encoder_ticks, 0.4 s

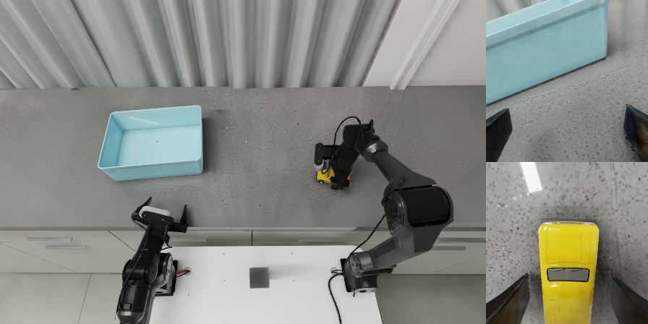R joints 5 90 -61 2 66 -69, 273 -256 20, -1 0 -100, 97 -25 -1, 73. L joints -5 -2 3 -7 20 24, 167 276 38, 95 -7 -30, -16 -95 -27, 100. Camera -169 30 781, 55 2 -83, 0 -100 -2
2107,3075,1358,2070,2795,1261,73,1993,2025,2078,1965,2271,2317,100

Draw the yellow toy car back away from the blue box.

2110,3077,1361,2069,2793,1264,69,1993,2025,2078,1965,2271,2317,100
